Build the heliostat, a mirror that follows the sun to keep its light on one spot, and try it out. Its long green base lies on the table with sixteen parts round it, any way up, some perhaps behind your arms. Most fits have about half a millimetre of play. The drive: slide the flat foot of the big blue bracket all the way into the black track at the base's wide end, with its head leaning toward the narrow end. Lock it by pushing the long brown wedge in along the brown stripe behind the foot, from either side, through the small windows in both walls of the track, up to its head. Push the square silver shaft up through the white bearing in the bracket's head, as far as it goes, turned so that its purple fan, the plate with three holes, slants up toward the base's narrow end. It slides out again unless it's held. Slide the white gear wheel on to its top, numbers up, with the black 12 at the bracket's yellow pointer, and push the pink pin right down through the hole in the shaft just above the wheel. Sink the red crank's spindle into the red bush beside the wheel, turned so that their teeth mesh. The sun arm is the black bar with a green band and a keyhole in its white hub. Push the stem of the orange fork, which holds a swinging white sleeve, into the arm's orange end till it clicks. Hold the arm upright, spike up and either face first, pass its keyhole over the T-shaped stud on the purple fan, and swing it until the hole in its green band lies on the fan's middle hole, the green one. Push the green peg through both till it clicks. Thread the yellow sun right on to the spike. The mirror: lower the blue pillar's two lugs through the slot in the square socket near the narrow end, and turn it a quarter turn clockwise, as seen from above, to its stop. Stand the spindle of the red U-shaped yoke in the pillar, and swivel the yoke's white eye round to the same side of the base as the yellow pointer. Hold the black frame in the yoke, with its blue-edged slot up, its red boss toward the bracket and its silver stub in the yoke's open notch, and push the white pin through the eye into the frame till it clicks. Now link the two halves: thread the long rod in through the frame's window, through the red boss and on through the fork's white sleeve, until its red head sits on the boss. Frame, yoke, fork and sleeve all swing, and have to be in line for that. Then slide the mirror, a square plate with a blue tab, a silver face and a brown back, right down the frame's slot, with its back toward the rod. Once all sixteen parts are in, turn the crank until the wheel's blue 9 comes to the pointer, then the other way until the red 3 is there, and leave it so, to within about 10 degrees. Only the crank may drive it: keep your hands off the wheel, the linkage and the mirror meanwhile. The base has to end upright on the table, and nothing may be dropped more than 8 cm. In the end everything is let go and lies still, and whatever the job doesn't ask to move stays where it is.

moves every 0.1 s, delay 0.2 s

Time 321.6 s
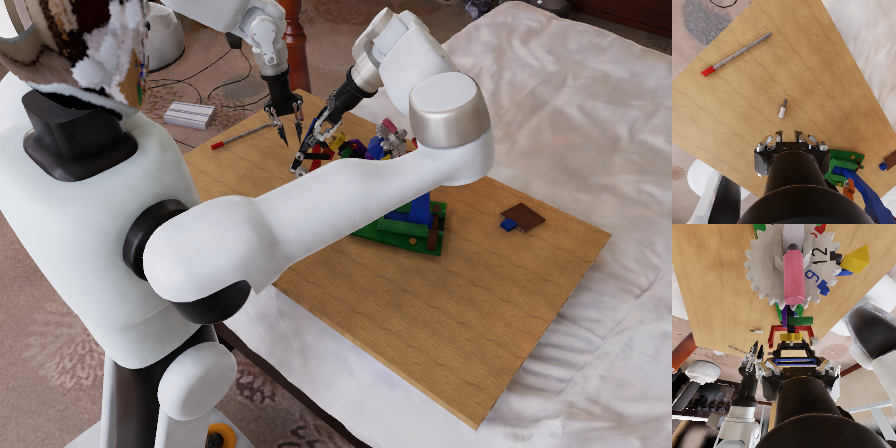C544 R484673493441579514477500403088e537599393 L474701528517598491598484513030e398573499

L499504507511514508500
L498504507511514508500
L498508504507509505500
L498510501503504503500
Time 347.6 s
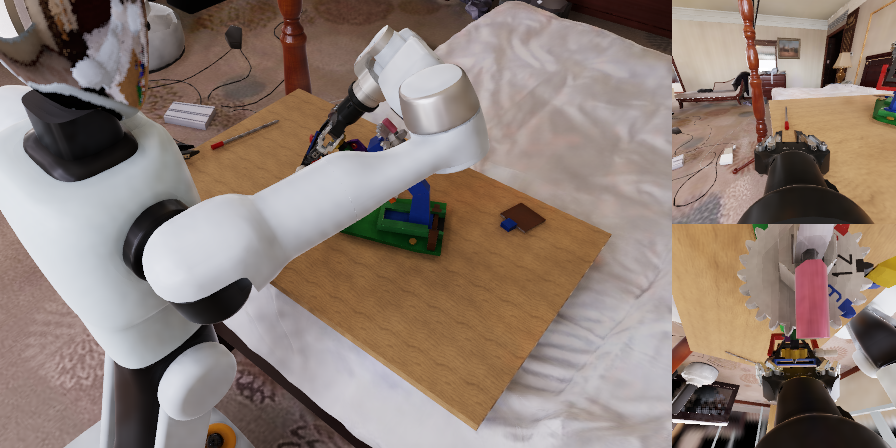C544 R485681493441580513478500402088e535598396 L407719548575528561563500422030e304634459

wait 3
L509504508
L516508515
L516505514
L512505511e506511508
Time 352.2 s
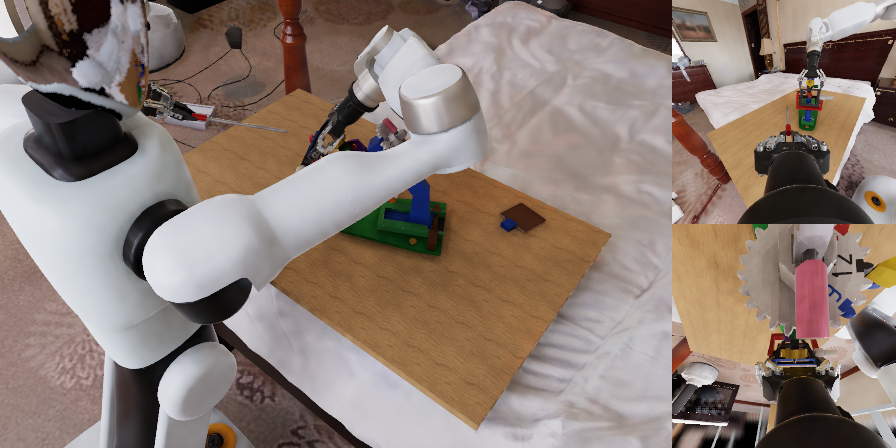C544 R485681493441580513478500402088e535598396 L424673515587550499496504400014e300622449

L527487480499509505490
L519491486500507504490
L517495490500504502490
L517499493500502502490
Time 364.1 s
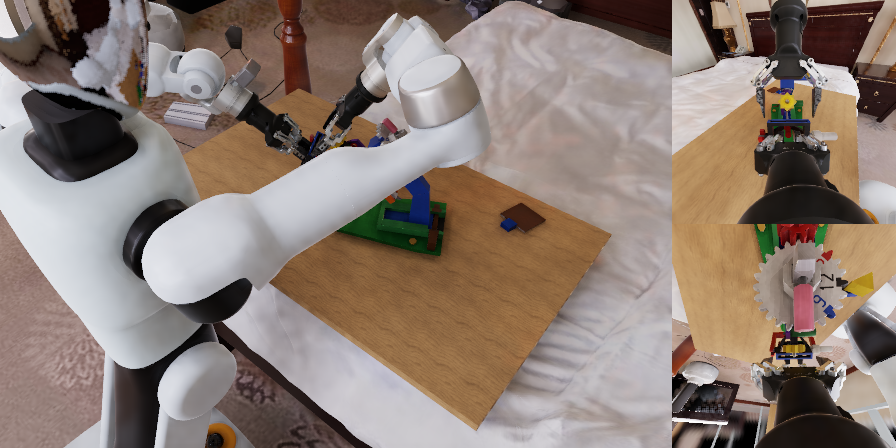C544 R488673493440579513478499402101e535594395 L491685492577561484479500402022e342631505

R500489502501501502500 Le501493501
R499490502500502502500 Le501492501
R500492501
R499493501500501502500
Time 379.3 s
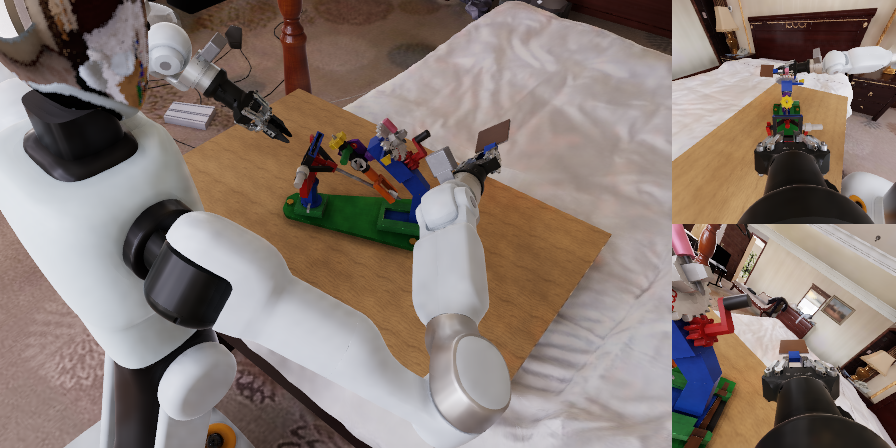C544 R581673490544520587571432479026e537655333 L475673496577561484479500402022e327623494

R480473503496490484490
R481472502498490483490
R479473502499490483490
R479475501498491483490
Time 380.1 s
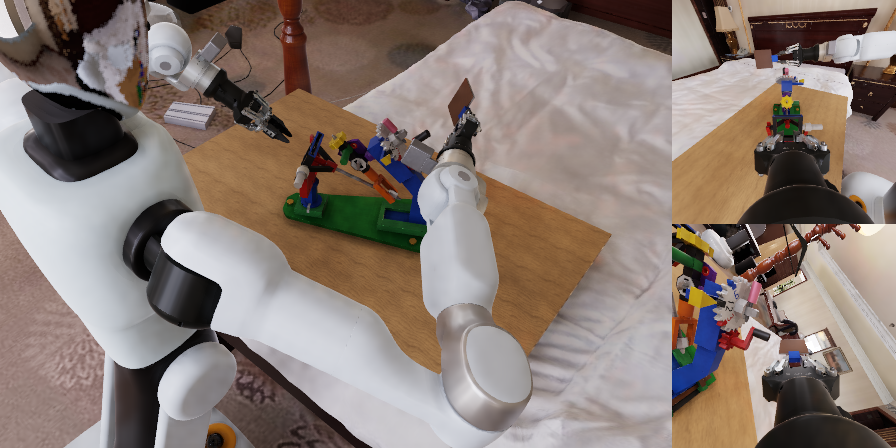C544 R564653492525510596532405501026e540644328 L475673496577561484479500402022e327623494

R478479498501490484490
R475481497501489484490
R476482496501489484490
R476484496502489485490
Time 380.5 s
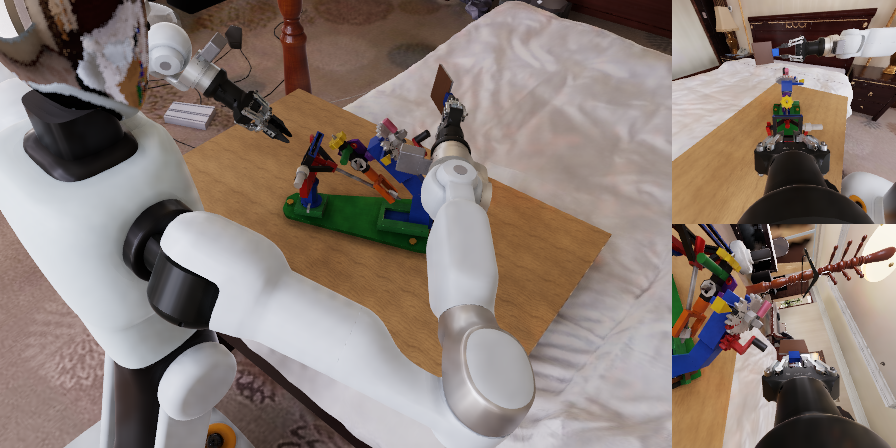C544 R554645491511505599508400504026e540641325 L475673496577561484479500402022e327623494

R476484495502489485490
R476487494501489485490
R477487494502489485490
R477490494502488485490
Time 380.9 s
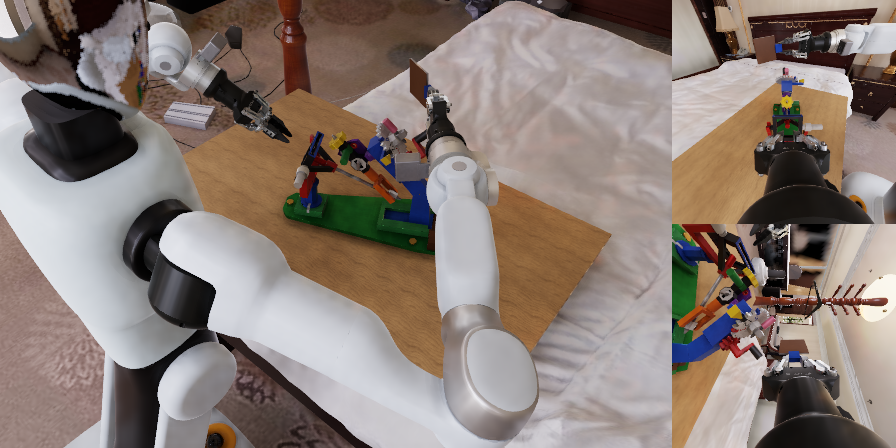C544 R543640489495503600484401502026e539638324 L475673496577561484479500402022e327623494

R479492494501488485490
R483493494501489485490
R484493495502489485490
R485494496502489485490e502503505
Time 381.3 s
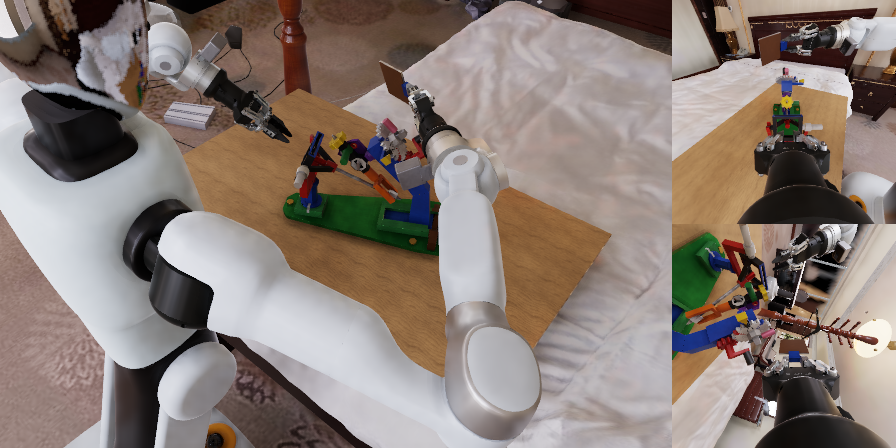C544 R533637487477505597463407496026e540636323 L475673496577561484479500402022e327623494

R485494497502489485490e502503507
R486493498502489485490
R488494499502489485490
R490492502503490485490
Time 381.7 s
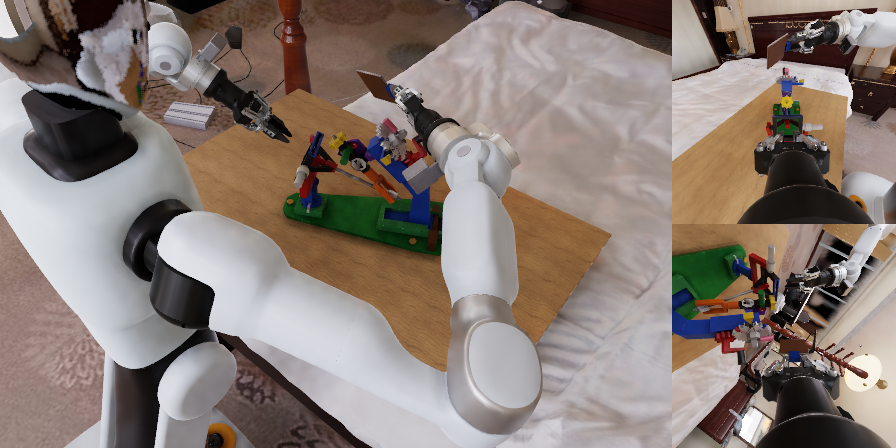C544 R525637485462511592444418486026e541636326 L475673496577561484479500402022e327623494

R491493504503490485490
R490492505503489485490
R491492505503489485490e508485519
R491493506504489485490e508480519
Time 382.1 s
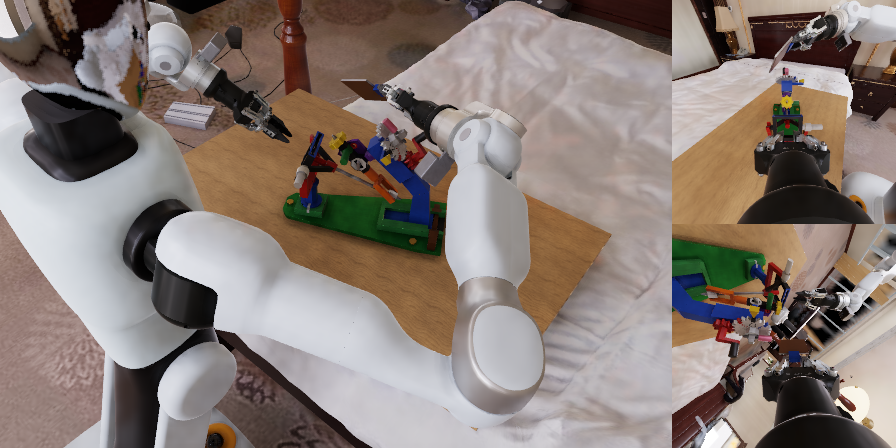C544 R520636486451518585430434474026e543635333 L475673496577561484479500402022e327623494

R491495506503489485490
R489496507503488486490
R489496507503488486490
R488498507502488486490e505475523
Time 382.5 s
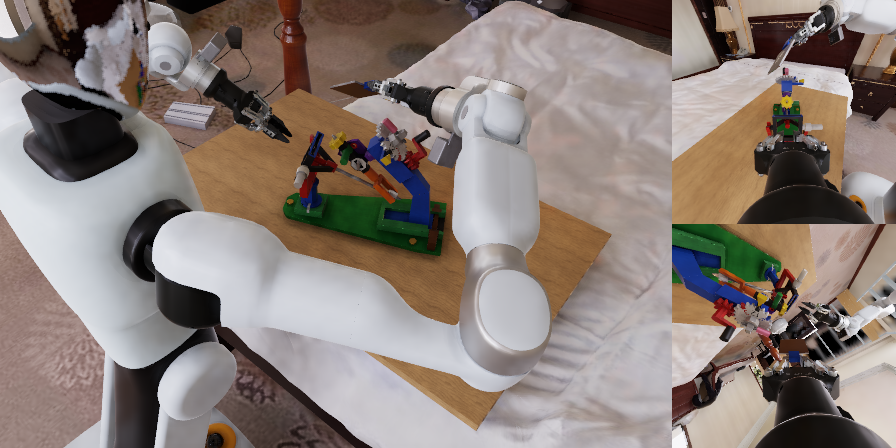C544 R515635488442527577423452458026e546629341 L475673496577561484479500402022e327623494

R488498506502487486490e504470523
R488499506502487486490
R488500506502487487490
R487501505502486487490
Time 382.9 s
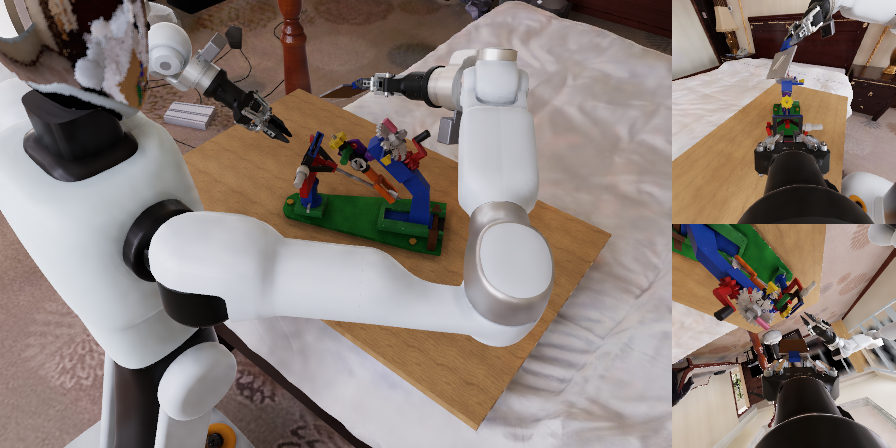C544 R510636490435538565424469442026e548621352 L475673496577561484479500402022e327623494

R487501505501486487490e498472526
R488502504501486487490e497470525
R489505503500486487490
R489506502500486487490
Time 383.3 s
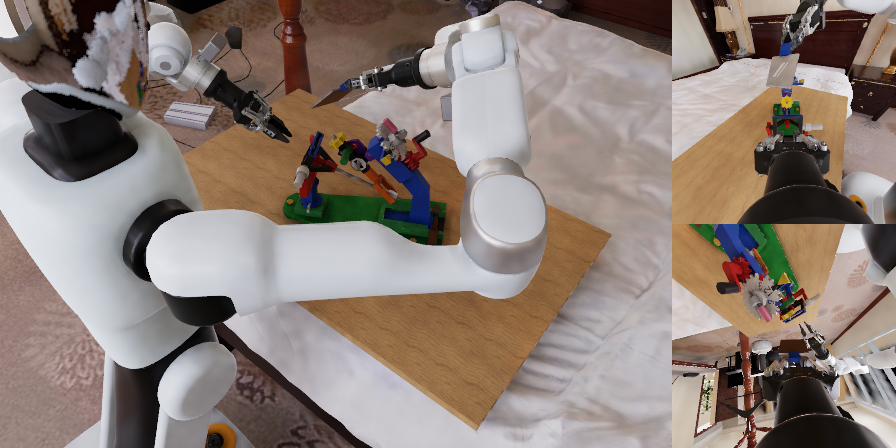C544 R504638491431551551434484427026e547612363 L475673496577561484479500402022e327623494

R489506502500486487490
R490505501499486488490
R491506500499486488490
R493507500499485488490e487474526
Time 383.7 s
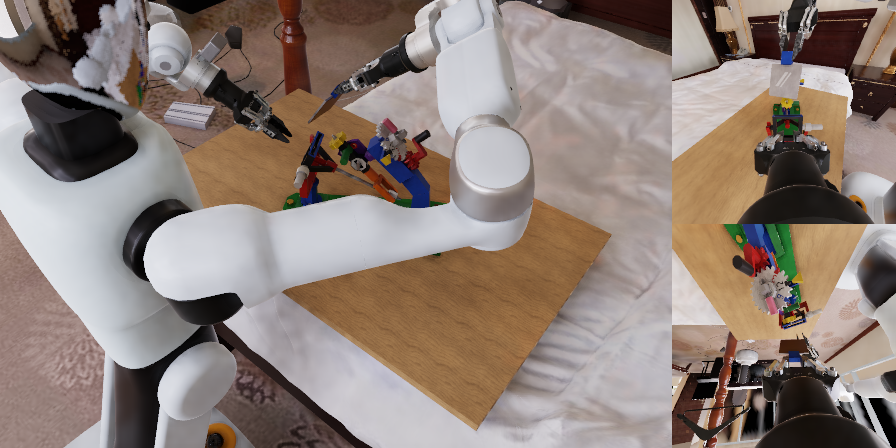C544 R499642490432564536449494414026e544604374 L475673496577561484479500402022e327623494

R493507499498485488490e485472527
R496510500497486488490
R497510501498487490490
R499507502499491494490
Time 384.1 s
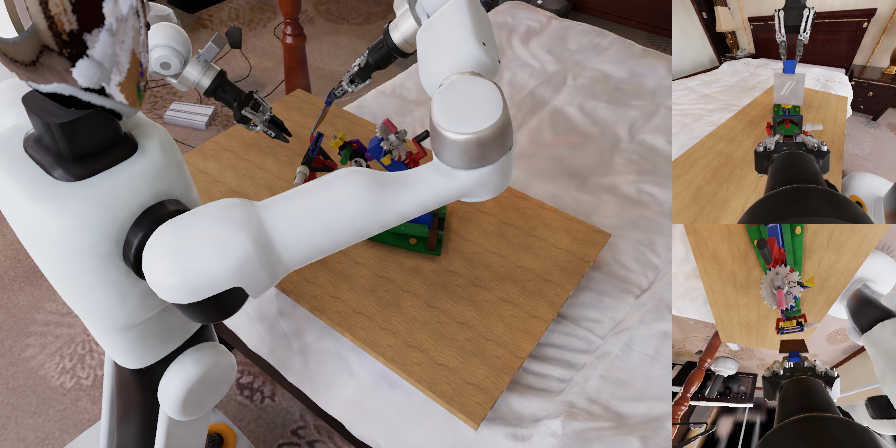C544 R496646490439577519469499405026e540596384 L475673496577561484479500402022e327623494

R501504503500496499490e492488509
R502504503500498502490e494490505
R504506503500499501490
R502506503501498502490
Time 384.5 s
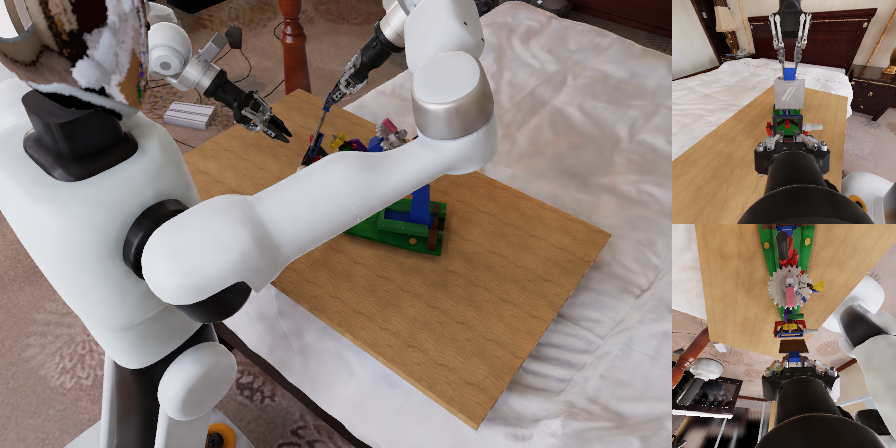C544 R496649490440579513477499403026e536593390 L475673496577561484479500402022e327623494

R501506503501498503490
R500505503e496496505
R499501502e496492503
hold
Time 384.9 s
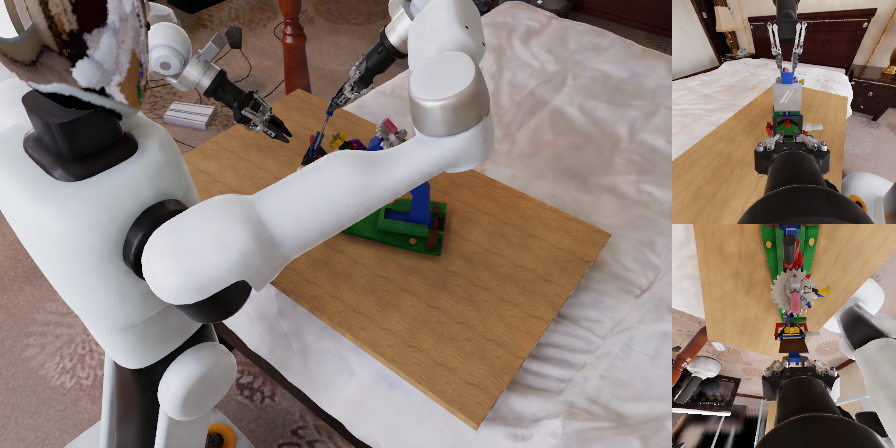C544 R496651491437577512480499402026e536593392 L475673496577561484479500402022e327623494

R501498501
R500498501
R500498501
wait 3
R500502499500500501490
R501504498501500502490
R501506498501500503490
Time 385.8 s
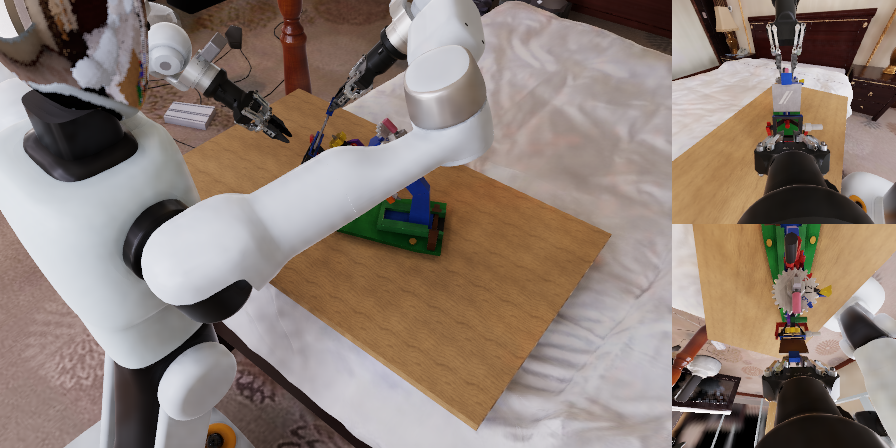C544 R497651491437577512480499402026e535592392 L475673496577561484479500402022e327623494

R501507498501500503490
R500504499e500496498
R500502499e498493499
hold
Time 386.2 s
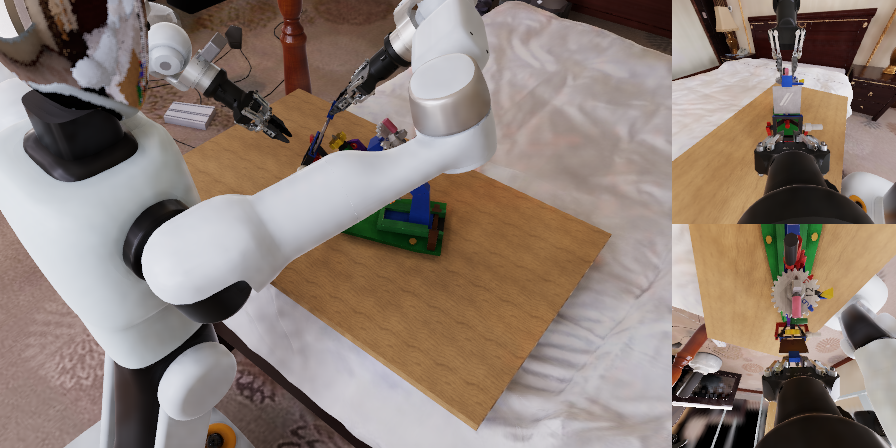C544 R497653491434574514479500402026e536593391 L475673496577561484479500402022e327623494

hold
hold
hold
hold
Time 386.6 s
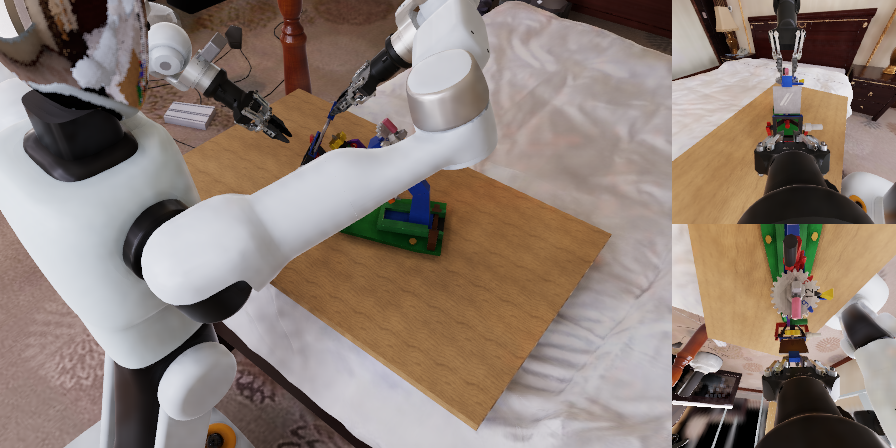C544 R497653491435575513479500402026e536592391 L475673496577561484479500402022e327623494

R499500499
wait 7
R499503500500501501490
R499506501500501502490
R499507500
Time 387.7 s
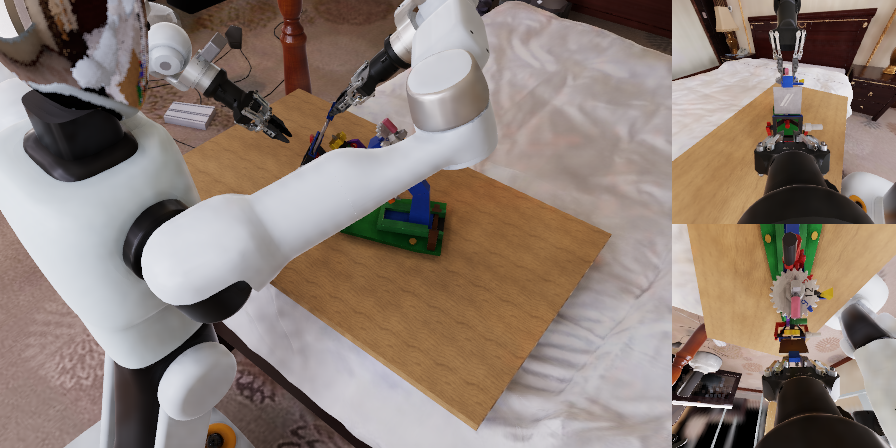C544 R497653491435574514479500402026e536592391 L475673496577561484479500402022e327623494

R498508500500500502490
R498507500e498497502
R498507500e497495503
R498507500
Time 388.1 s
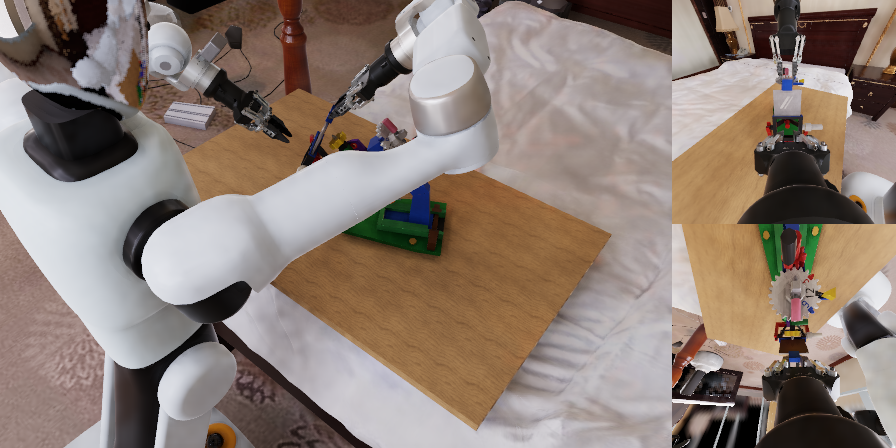C544 R496656491432572515478499402026e536593391 L475673496577561484479500402022e327623494

R497507500500499501490
R497508500
R497508500e498497503
R497507501e497494503
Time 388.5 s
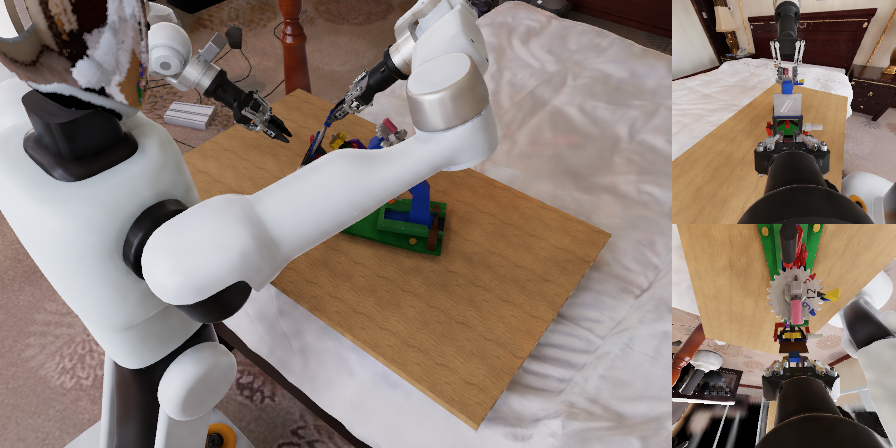C544 R495659491432572514479499402026e536592391 L475673496577561484479500402022e327623494

R497507500
R497507500
R496507500
R496508500
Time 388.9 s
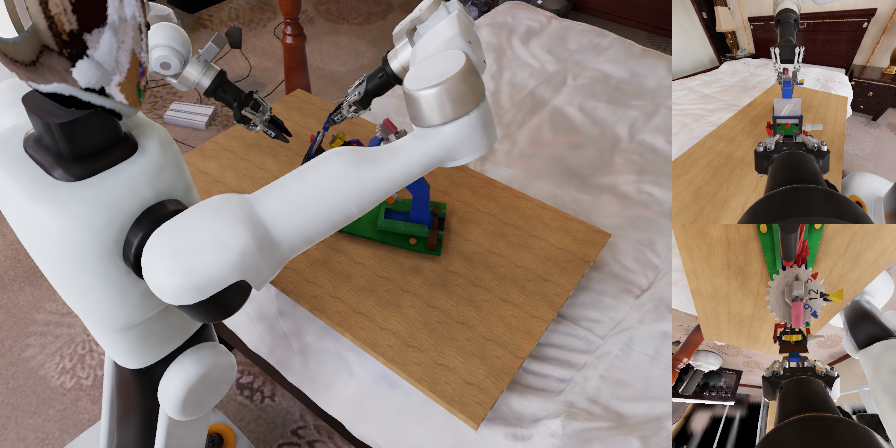C544 R494661491432572514479499402026e535592392 L475673496577561484479500402022e327623494

R496508500
R497508500
R497508500e497496503
R496508500e496495503
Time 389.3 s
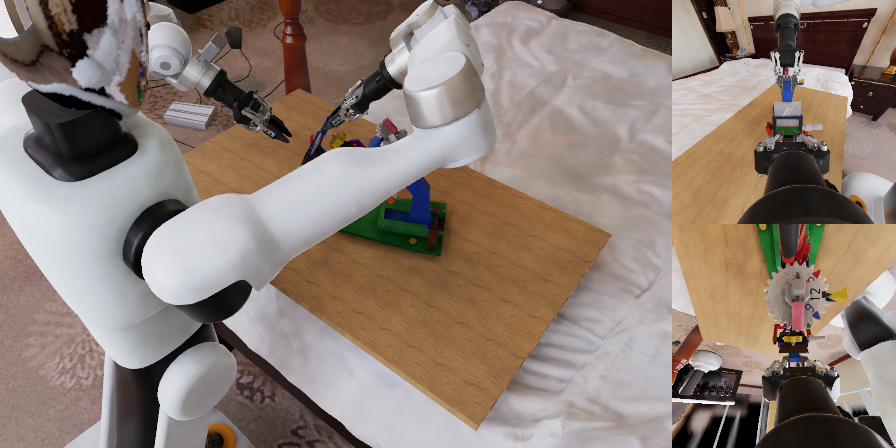C544 R493663492432572514479499402026e535592392 L475673496577561484479500402022e327623494

R497508500
R497507500
R497507500
R496508500
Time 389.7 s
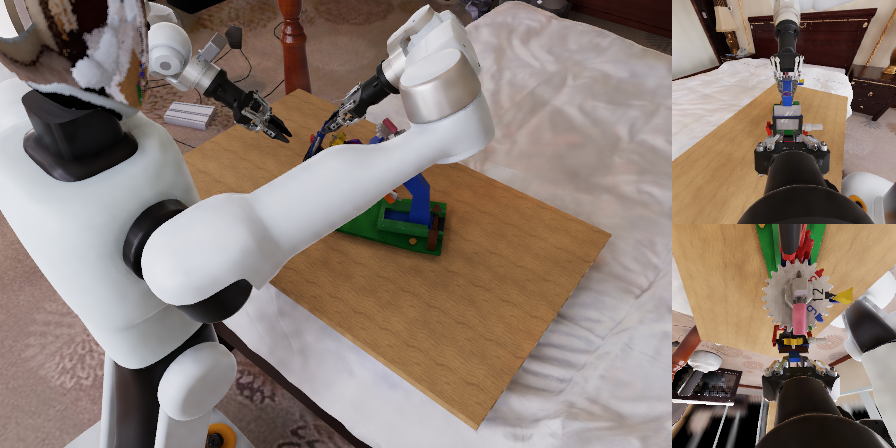C544 R492666492432572514479499402026e534591393 L475673496577561484479500402022e327623494

R496508500
R496508500
R497508500
R497508500
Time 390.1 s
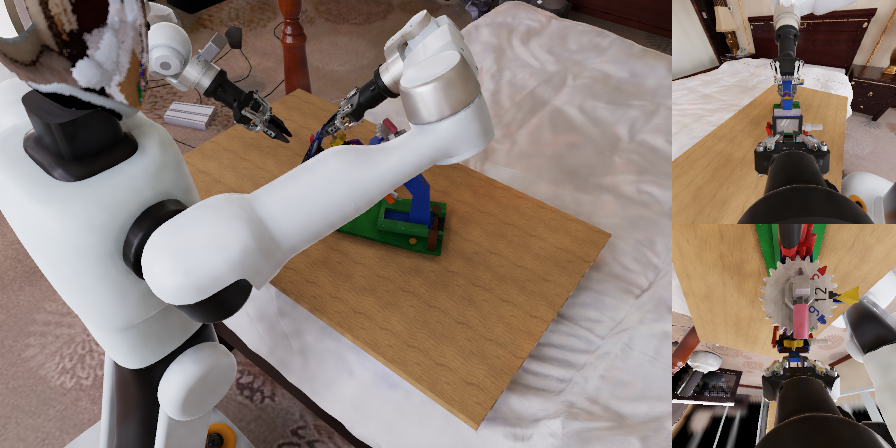C544 R491668492432572514479499402026e535592394 L475673496577561484479500402022e327623494

R496508500
R496509499e498497503
R496508499e497497503
R497507500
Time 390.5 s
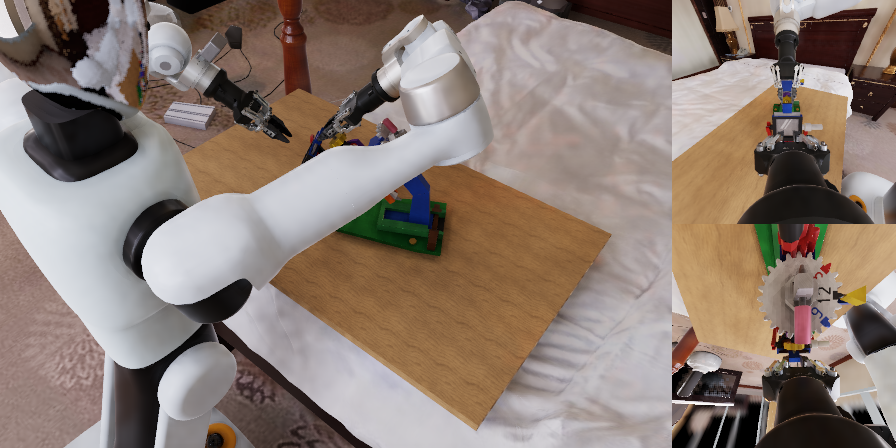C544 R490671492432572514479499402026e534593394 L475673496577561484479500402022e327623494

R497507500
R497508500
R500500500
R500500500
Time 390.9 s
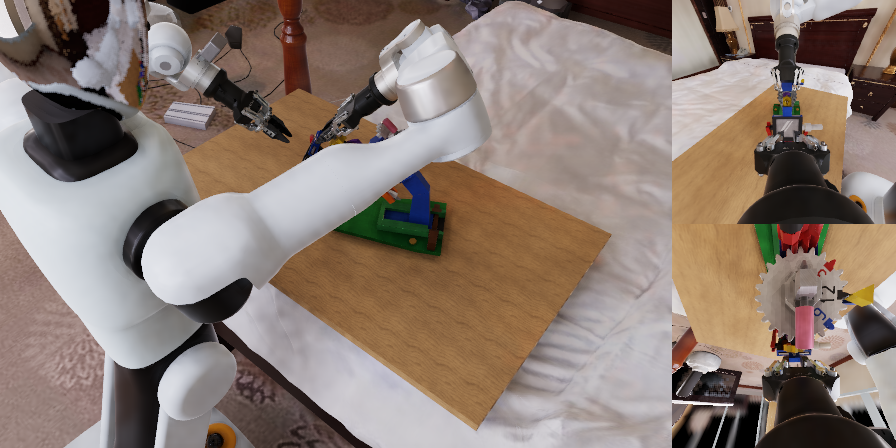C544 R489672493432572515479500402026e534592395 L475673496577561484479500402022e327623494

hold
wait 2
R500501500500500500516
R500501500500500500516
R500501500500500500513
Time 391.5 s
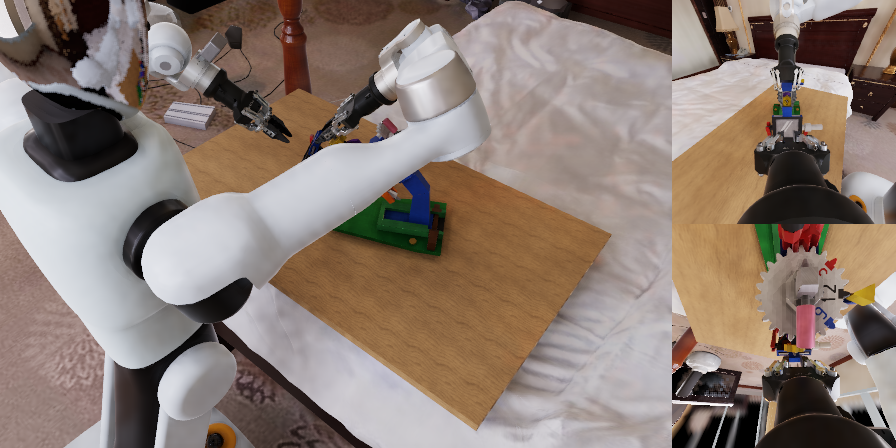C544 R489672493432572514479499402027e534592395 L475673496577561484479500402022e327623494

hold
hold
hold
hold
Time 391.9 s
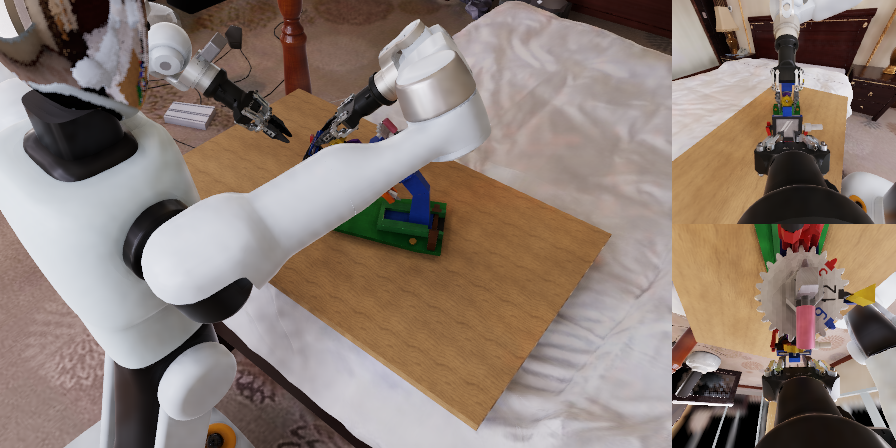C544 R489672493432572514479499402040e534592395 L475673496577561484479500402022e327623494

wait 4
R508491498
R516483496
R528469495500505503500
R533461493499509506500
R523475495500506504500
R508491499
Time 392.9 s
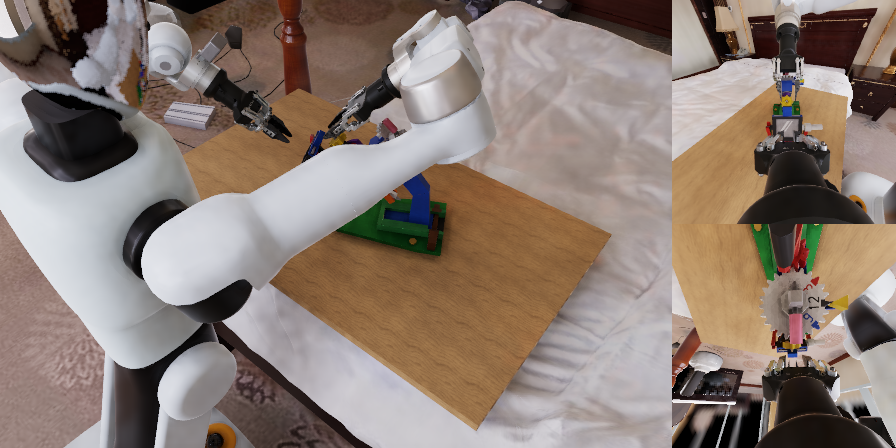C544 R498662490430569517474496404040e535591392 L475673496577561484479500402022e327623494

R498499500
hold
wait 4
R513487495498506505490
R526475490497513510490
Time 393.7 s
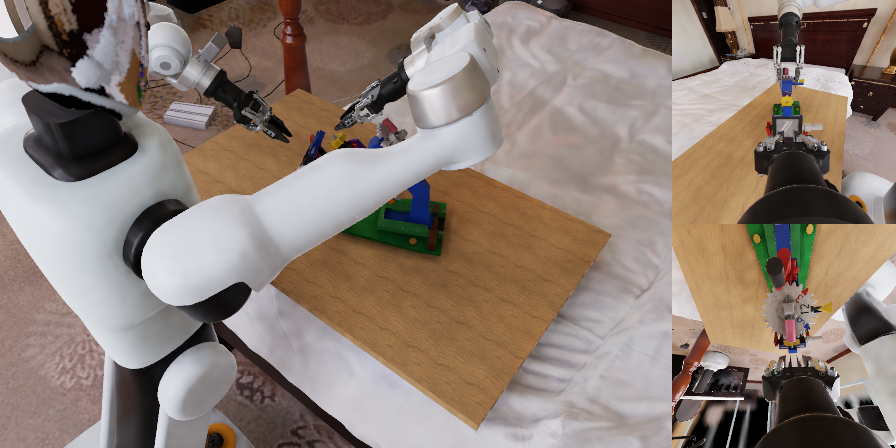C544 R500660490429568518472497404040e537591387 L475673496577561484479500402022e327623494

R536475488497516511493
R533480488496515511500
R519491492497509506500
R520494492498510506500
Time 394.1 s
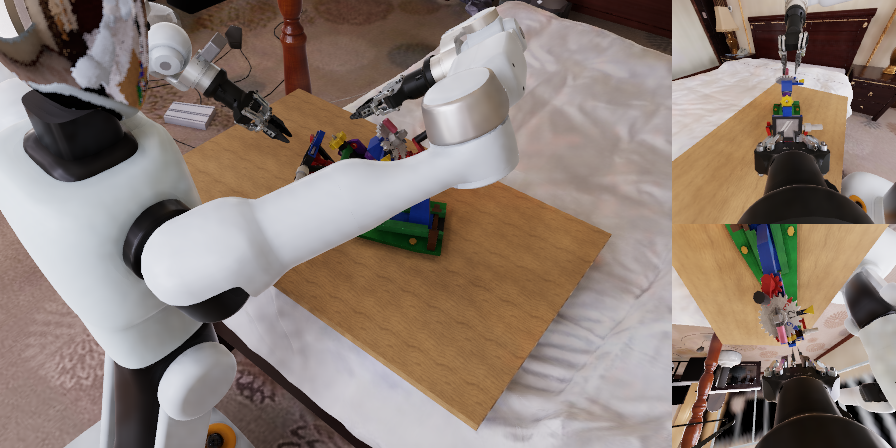C544 R511650485424557529456487411031e540592379 L475673496577561484479500402022e327623494

R525491490497513510500
R534492487496516511500
R532496487496516511500
R531499487496515512500
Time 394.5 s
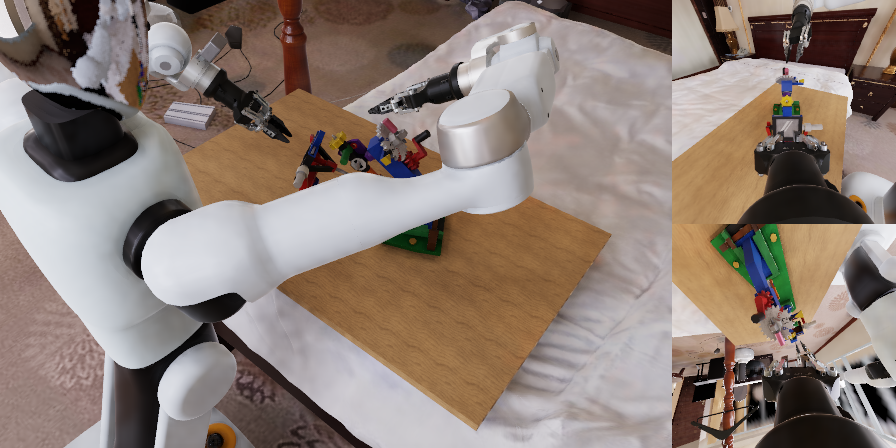C544 R521646482423549541443477421031e543594370 L475673496577561484479500402022e327623494

R530502486495515512500
R531506487495515511500
R531507487496515511500
R530512487496515512500
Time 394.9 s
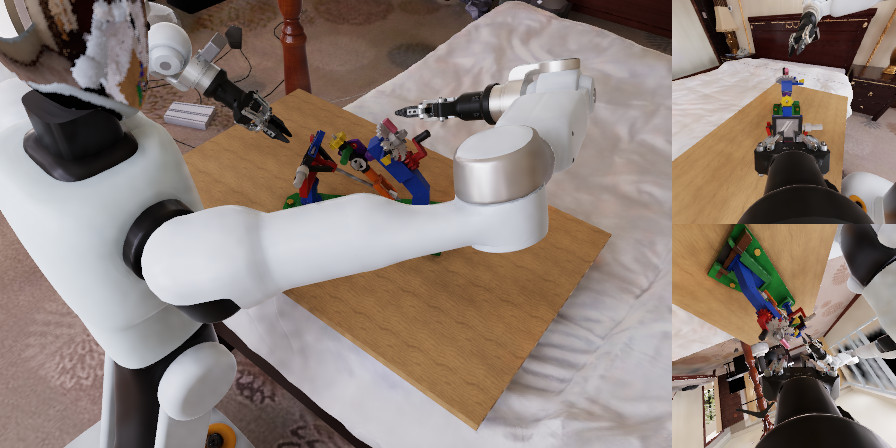C544 R533645477426539555433462436031e545598359 L475673496577561484479500402022e327623494

R530515486496515512500e503520473
R518512491497509507500e502515482
R513509494498507505500
R513509495498507506500
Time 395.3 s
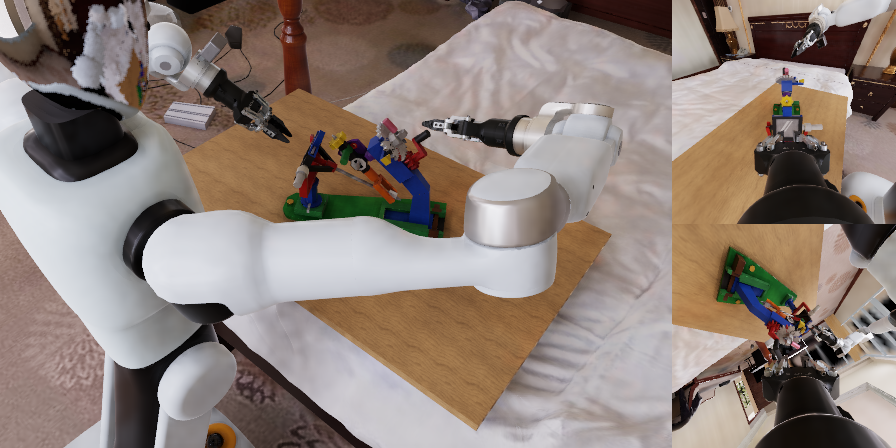C544 R545650472433531567428449452031e546604350 L475673496577561484479500402022e327623494

R516513492498508506500
R513512494498507505500
R507507495498503503500
R502508499499502502500
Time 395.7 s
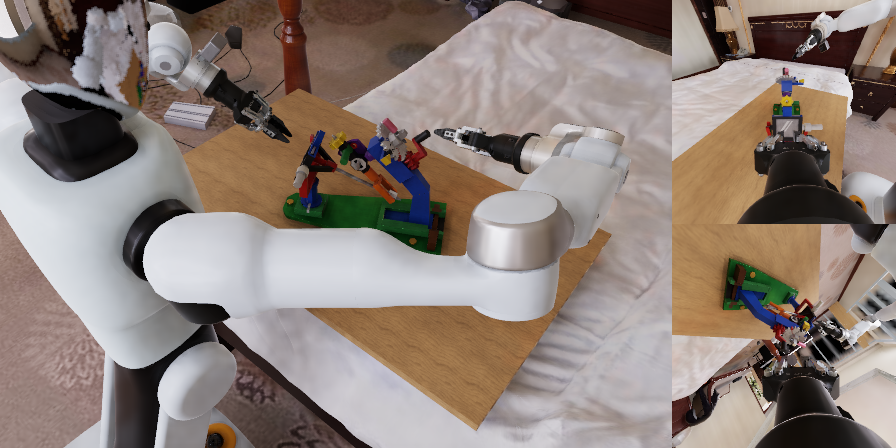C544 R550653471438527573428443460031e546607346 L475673496577561484479500402022e327623494

R502509503499503502500
R500510503499503502500
R500508503499503502500
R500507502499502502500
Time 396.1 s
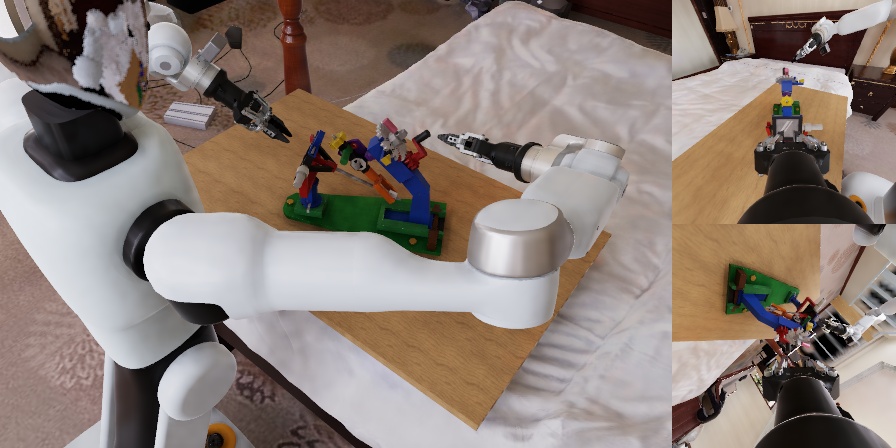C544 R551656471439527575428441463031e546608345 L475673496577561484479500402022e327623494

R500507502499502502500
R501507502499502502500e501507497
R499504501e500506497
R500502500
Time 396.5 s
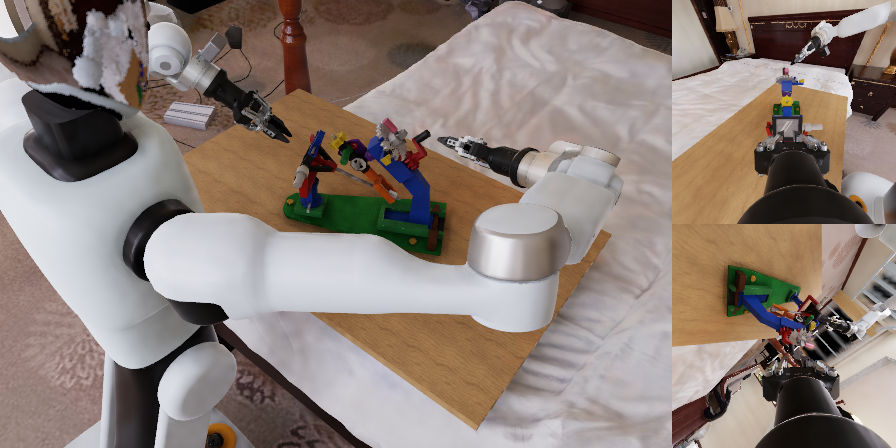C544 R551658473441526577429438466031e546610345 L475673496577561484479500402022e327623494

hold
R500502499
R500502499
R500502499
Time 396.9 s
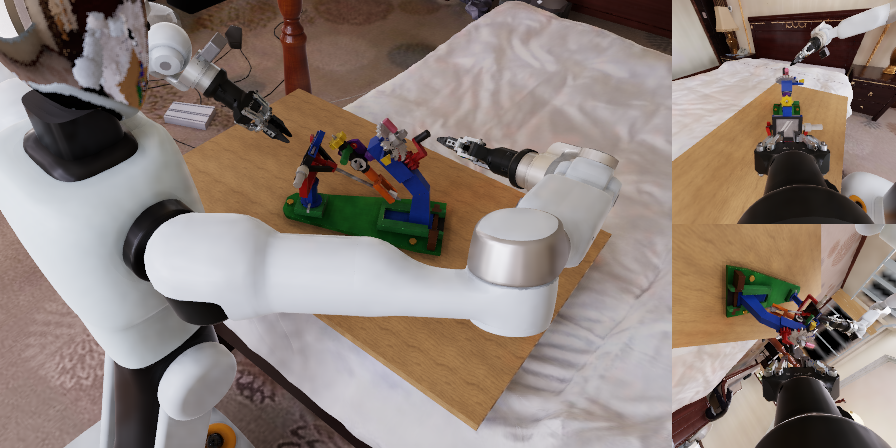C544 R551658473441525577429438466031e546611344 L475673496577561484479500402022e327623494

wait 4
R493504509499501500500
R487508517498501501500
R484506516
R487505514
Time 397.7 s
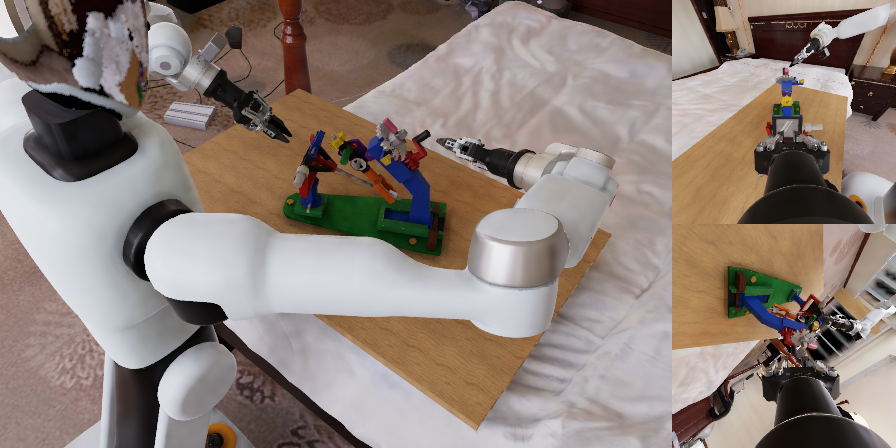C544 R549660476442527577429437468031e547611345 L475673496577561484479500402022e327623494

R491504512
R490503511
R493502509500500501500
R494501508
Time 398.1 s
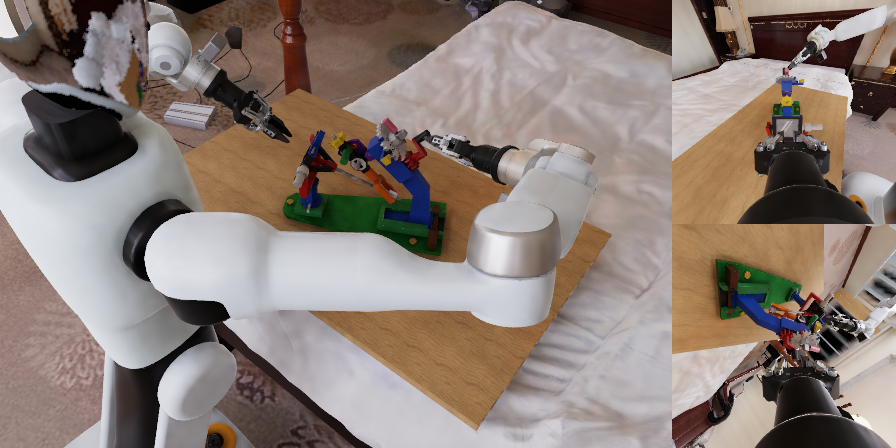C544 R545663481442527577429437469031e547612348 L475673496577561484479500402022e327623494

R495501507
R494501507
R494501507
R495500506
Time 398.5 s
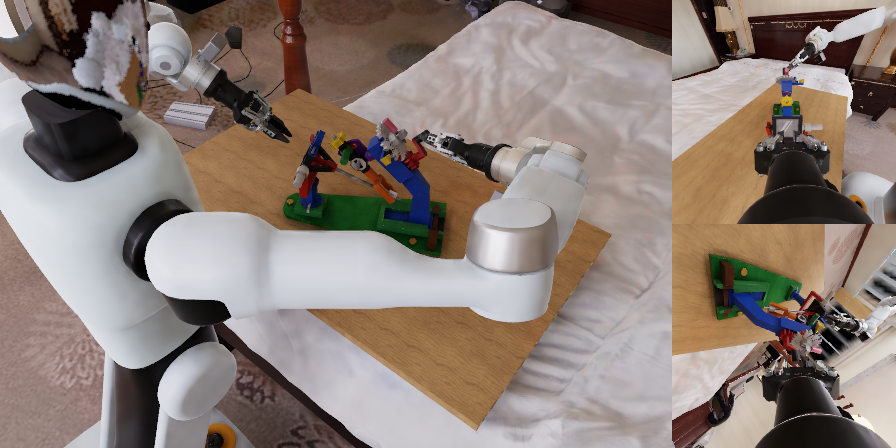C544 R544664483442527577430436469031e547612350 L475673496577561484479500402022e327623494

R497499504
R498499502
hold
hold
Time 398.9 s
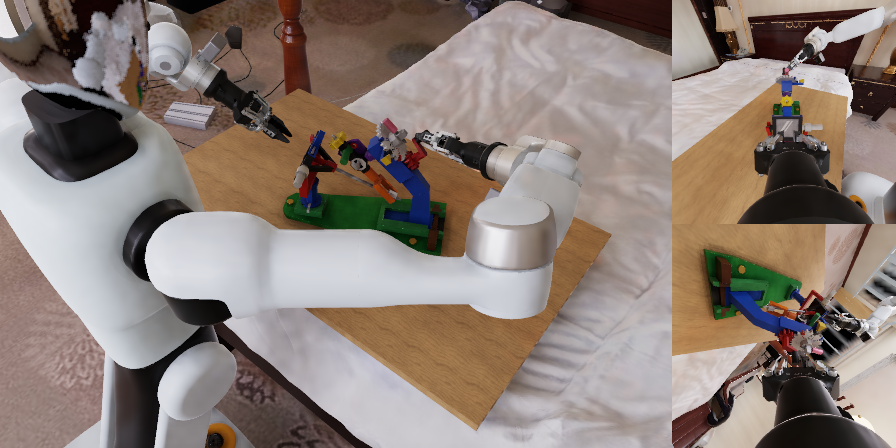C544 R542664484442527577430436469031e547612351 L475673496577561484479500402022e327623494

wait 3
R500499501500500500469
R500500500500500500469
R500500500500500500481
R500500500500500500485
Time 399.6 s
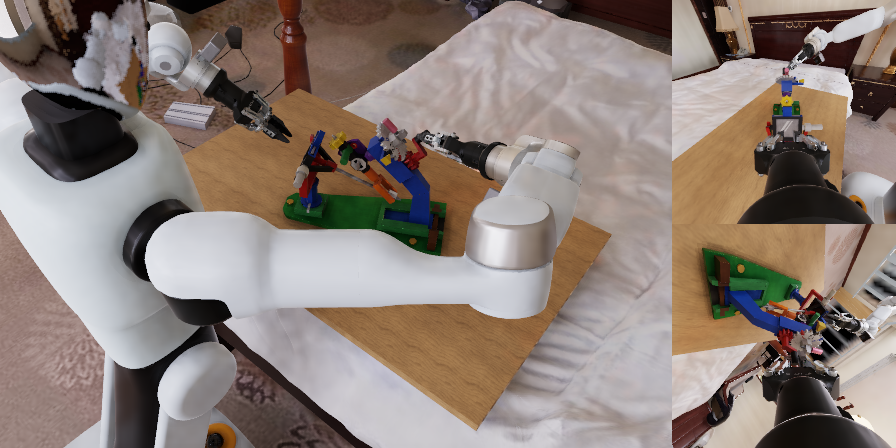C544 R542664485442527577430436469016e547612351 L475673496577561484479500402022e327623494

R500500500500500500485
R500500500500500500485
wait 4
R503501504
R506503508
R509507510
R512509509
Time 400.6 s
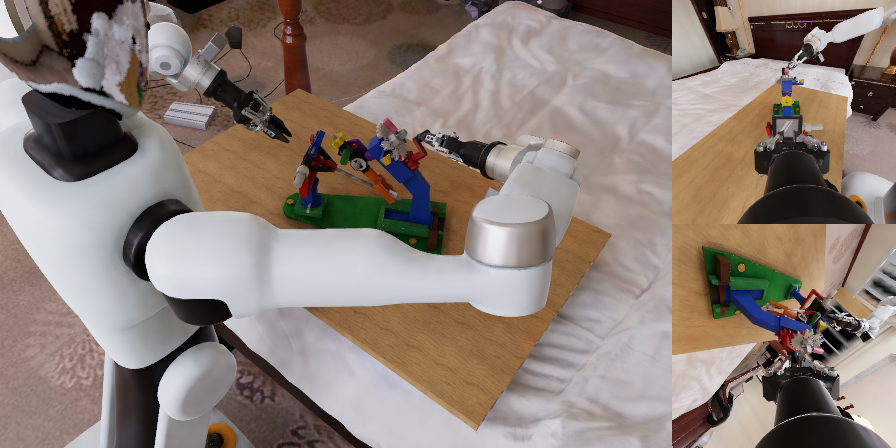C544 R543664486441527577430436468016e547613353 L475673496577561484479500402022e327623494

R514511506
R514512502
R510509500
R509508498
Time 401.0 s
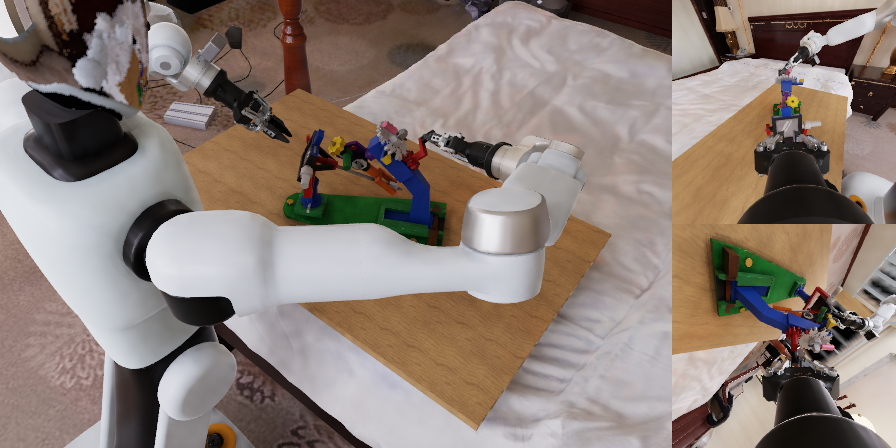C544 R547668489441526576430436468016e548615358 L475673496577561484479500402022e327623494

R508508496
R509509496
R507507496
R506506495
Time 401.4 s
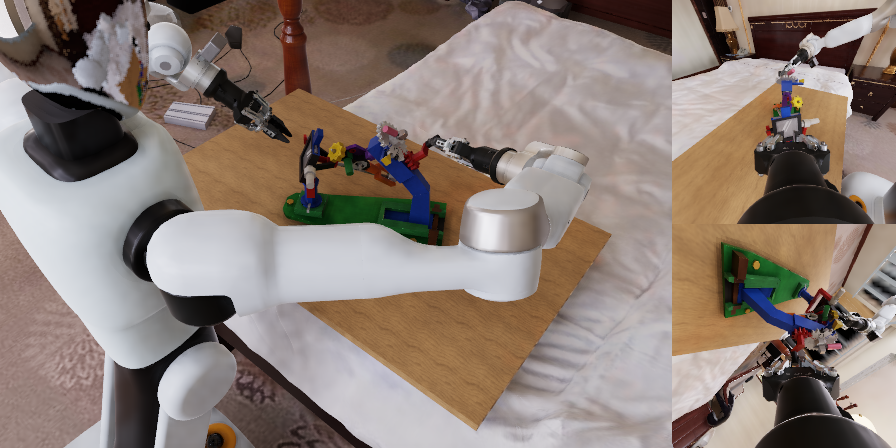C544 R549670488441526577430436468016e548616360 L475673496577561484479500402022e327623494

R505506494
R505506493
R505505494
R504504496
